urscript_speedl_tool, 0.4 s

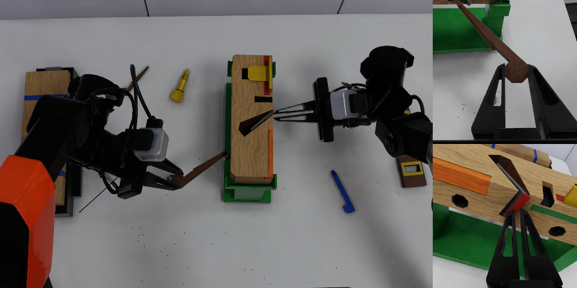R 107 777 298, -99 10 -9, -11 -28 95, 6. L -67 783 188, 78 59 -20, -15 -14 -98, 21. Camera 913, 0 95 30, 100 0 0

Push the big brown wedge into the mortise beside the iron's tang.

speedl(in_tool([0.000, 0.000, 0.000, 0.00, 0.00, 0.00]), a=5) # right
rq_move(243) # right
speedl(in_tool([0.005, -0.002, 0.000, 0.02, -0.02, -0.01]), a=5) # left
rq_move(255) # left
